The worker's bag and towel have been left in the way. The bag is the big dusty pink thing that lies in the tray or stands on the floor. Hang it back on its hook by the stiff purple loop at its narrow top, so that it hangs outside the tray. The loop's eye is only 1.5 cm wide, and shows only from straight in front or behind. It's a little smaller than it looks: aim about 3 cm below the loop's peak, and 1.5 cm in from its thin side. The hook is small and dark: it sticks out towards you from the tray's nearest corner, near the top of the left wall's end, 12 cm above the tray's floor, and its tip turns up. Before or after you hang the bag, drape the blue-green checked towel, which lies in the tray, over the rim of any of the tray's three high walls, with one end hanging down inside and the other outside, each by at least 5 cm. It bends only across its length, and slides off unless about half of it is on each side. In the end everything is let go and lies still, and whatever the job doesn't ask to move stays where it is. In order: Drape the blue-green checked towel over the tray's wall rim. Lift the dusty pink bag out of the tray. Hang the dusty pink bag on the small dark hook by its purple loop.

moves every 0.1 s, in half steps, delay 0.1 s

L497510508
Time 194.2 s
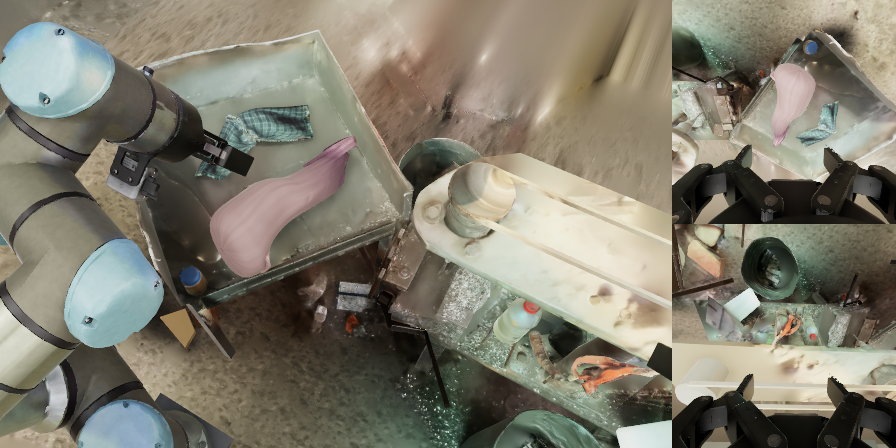C561 R602644284523587543411500546087 L461648361521589540412499548087

L492520515496500502500
L484548535493500504500
L477568549489500505500
L469592569486500507500
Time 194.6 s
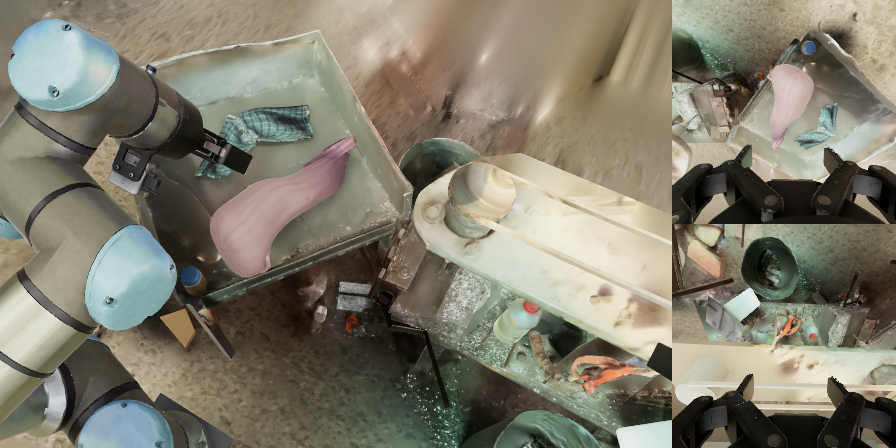C561 R602644284523587543411500546087 L459653365520590538412499548087

L465604578484500508500
L461612584482500509500
L461612584485500510500
L462610581485500510500
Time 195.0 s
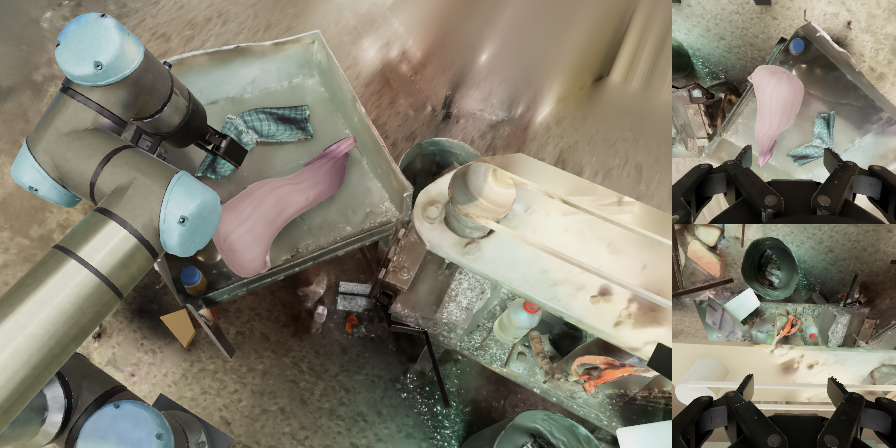C561 R602644284523587543411500546087 L453672379515595529412500548087

L463608583484500508500
L463608583482500509500
L462608586484500508500
L463608583484500508500
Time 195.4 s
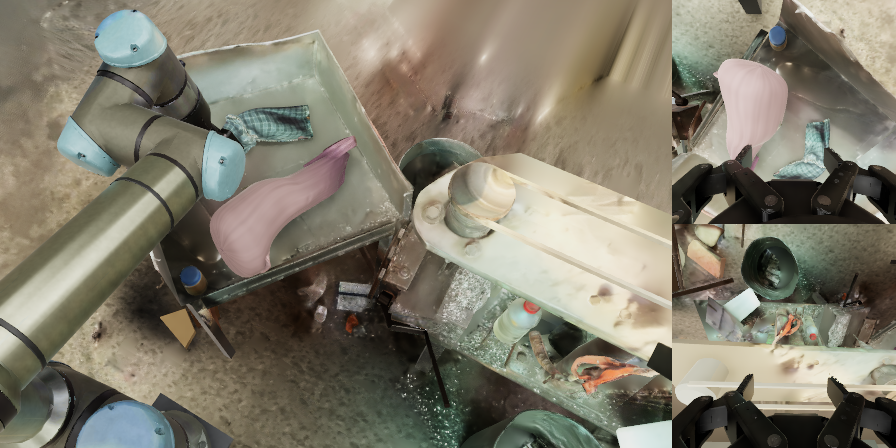C561 R602644284523587543411500546087 L446692394510598518412500548087

L461608584484500508500
L463608583484500508500
L461608584485500510500
L464598576487500509500
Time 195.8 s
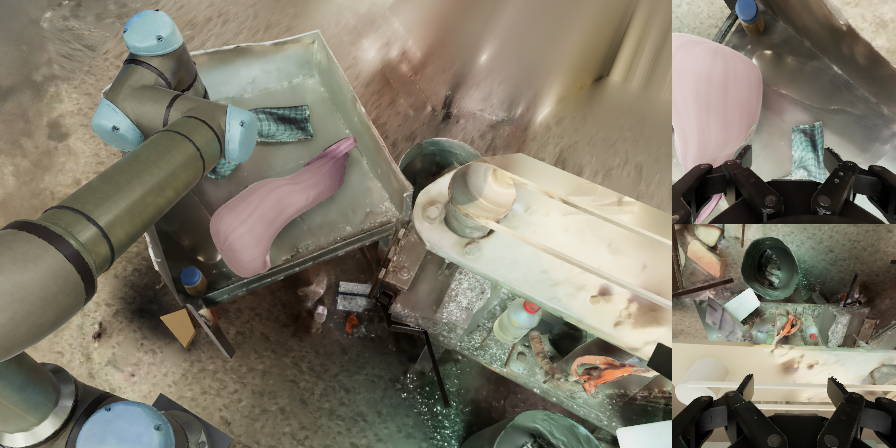C561 R602644284523587543411500546087 L439712409505600508412500548087

L468586567486500507500
L478560546491500504500
L485542532493500504500
L494518514
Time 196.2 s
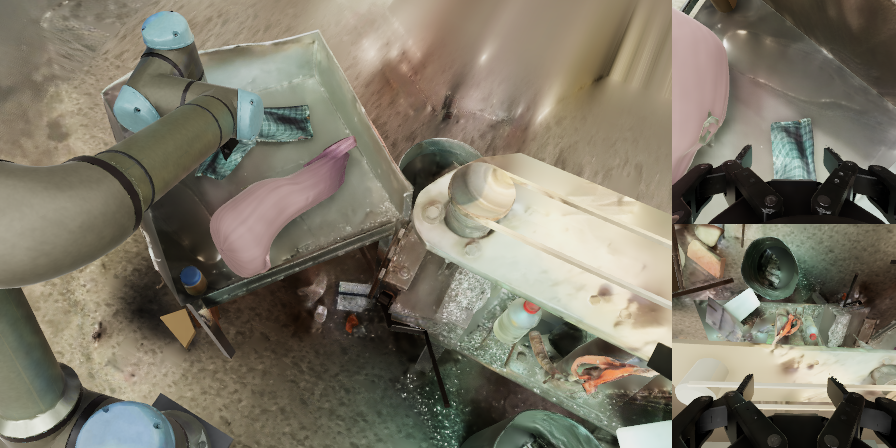C561 R602644284523587543411500546087 L434726420501600501412500548087

L497508508
hold
hold
L496514497500498500500
L493528495500494500500
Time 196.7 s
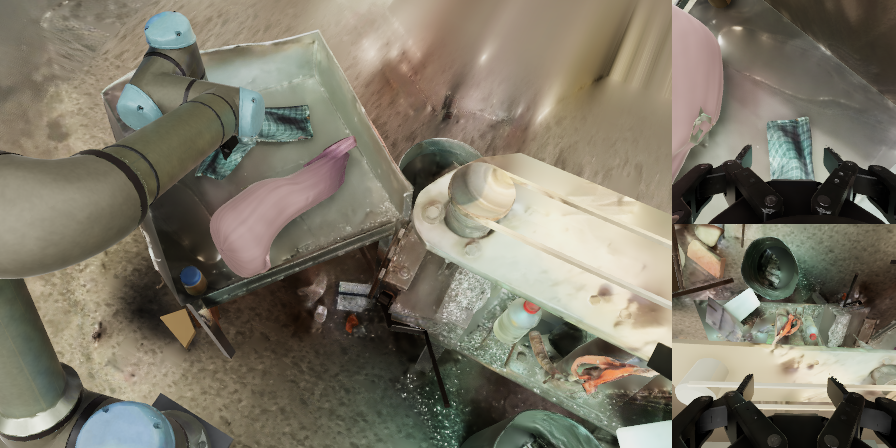C561 R602644284523587543411500546087 L434728421500600500412500548087

L488556488500488500500
L484576486500486500500
L484584486500486500500
L488576488500490500500
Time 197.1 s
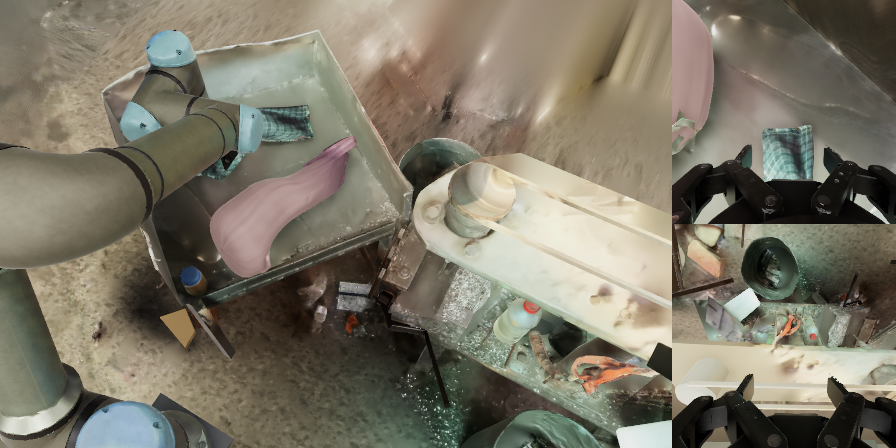C561 R602644284523587543411500546087 L432738419500600500409500542087

L492564493
L496560495
L499544498
L499530498
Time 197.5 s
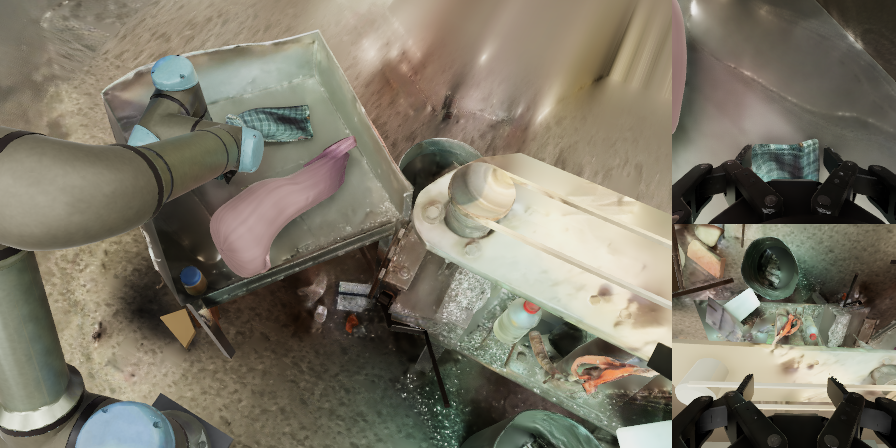C561 R602644284523587543411500546087 L430749418500600500408500539087

L499518498
L499518498
L499512498
L500500500
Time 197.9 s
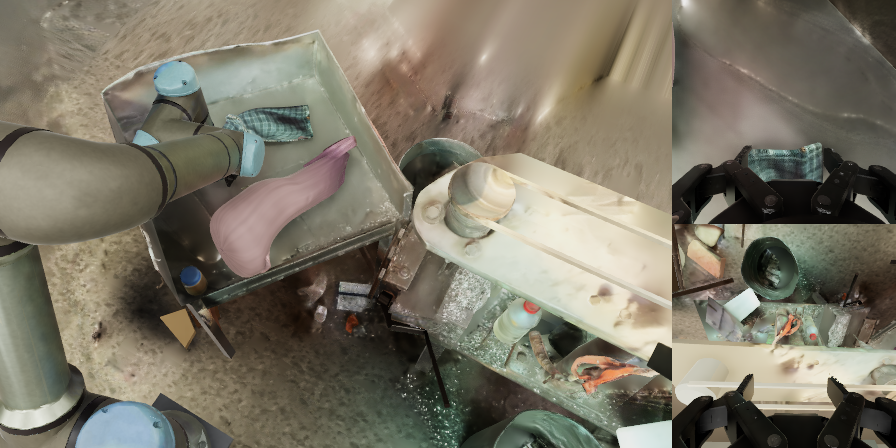C561 R602644284523587543411500546087 L430752418500600500408500539088

L500500500
L500490496
L500490496
L500490500
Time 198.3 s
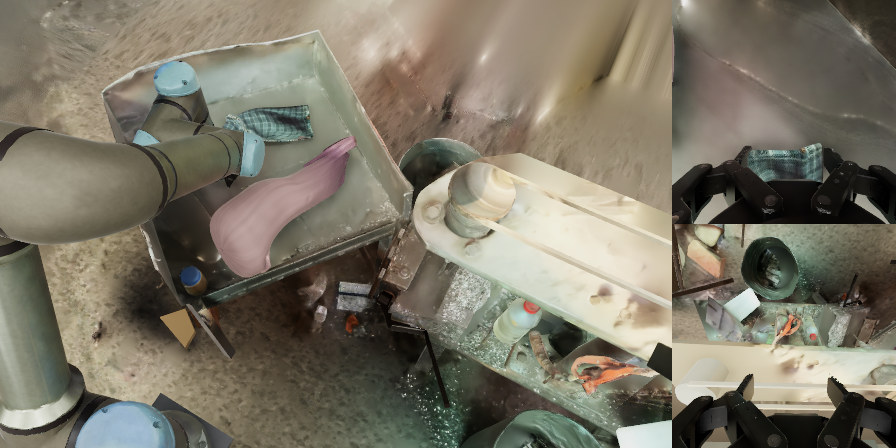C561 R602644284523587543411500546087 L430751418500600500408500539088

L501496502
hold
hold
L500498500
L500500500
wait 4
L500502500500500500460
L500502500500500500460
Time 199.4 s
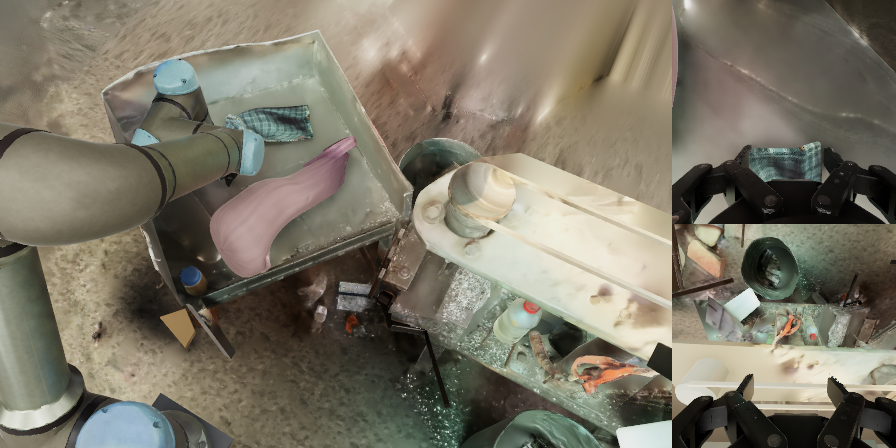C561 R602644284523587543411500546087 L430751418500600500408500539087

L500500500500500500460
L501500497500500500460
L501500497500500500460
L499500498500500500460
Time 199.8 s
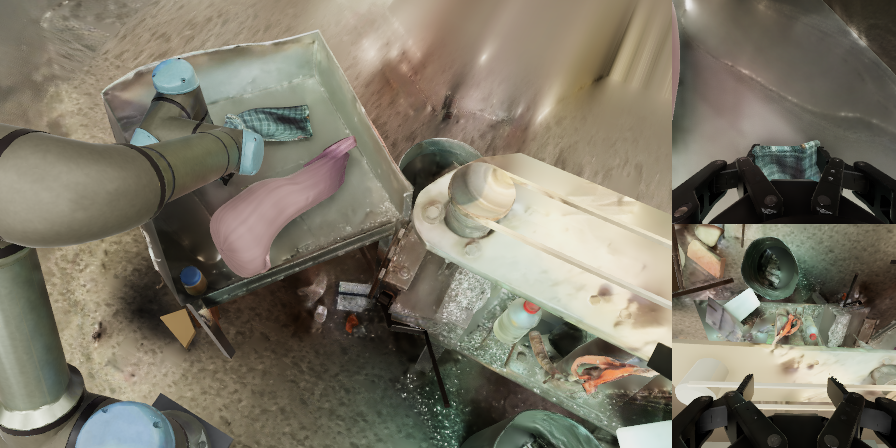C561 R602644284523587543411500546087 L430750418500600501408500539070

L499500498498500501460
L499500498498500501460
hold
hold
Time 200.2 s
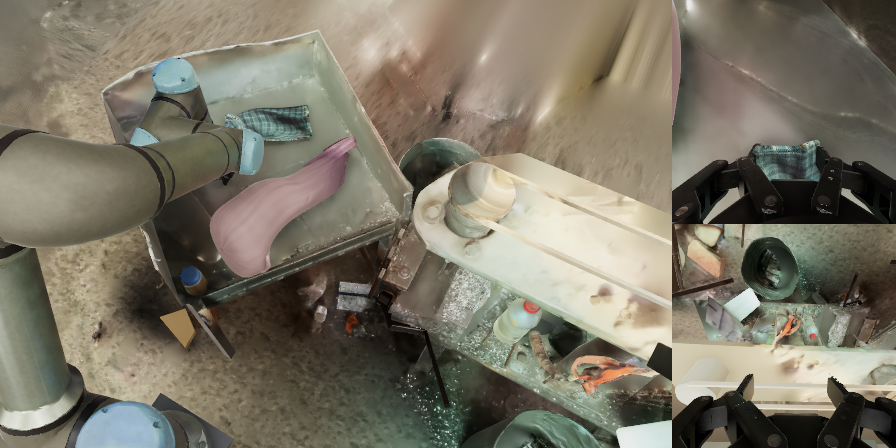C561 R602644284523587543411500546087 L430750418500600500408500539068

hold
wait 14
L499502498500500500520
L499504498500500500520
L499506498500500500520
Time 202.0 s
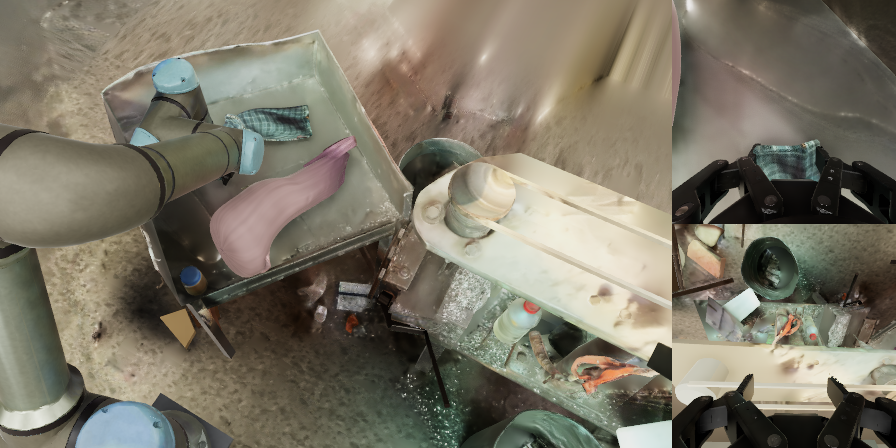C561 R602644284522587543411500546087 L430750418500600501408500539071

L499506498498500501514
L499508498
L499508498
L499506503
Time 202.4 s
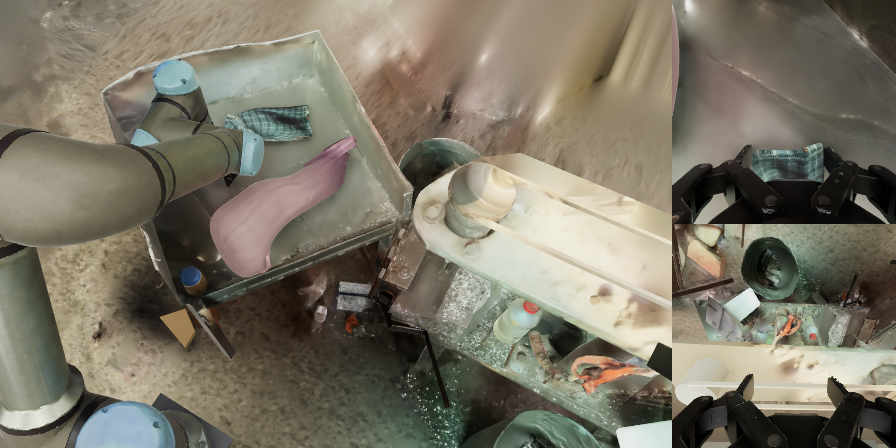C561 R602644284522587543411500546087 L430751418500600500408500539088

L498504501
L500506500
L500506500
L500506500
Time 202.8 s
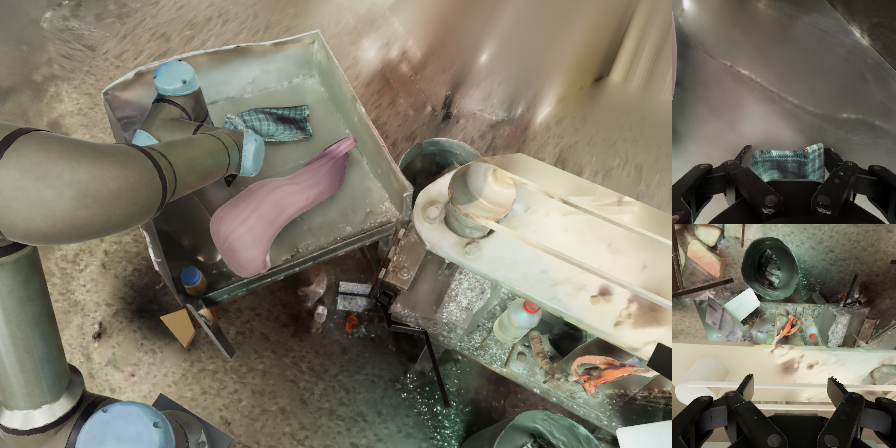C561 R602644284522587543411500546087 L430751418500600500408500539088

L500504500
L500504500
L500504500
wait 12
L498504501
L496504502
L495504503
L500500500
L500500500
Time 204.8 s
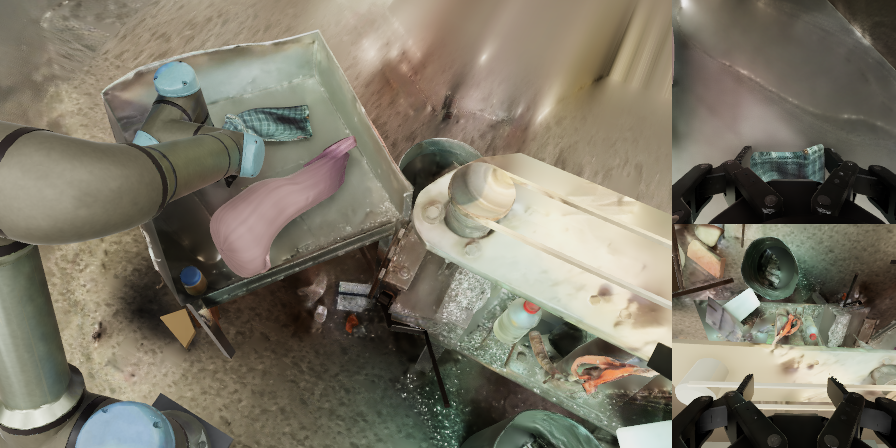C561 R602644284522587543411500546087 L430752418500600500408500539088

L510500493
L509500496
L507500496500500500460
L502498499500500500460
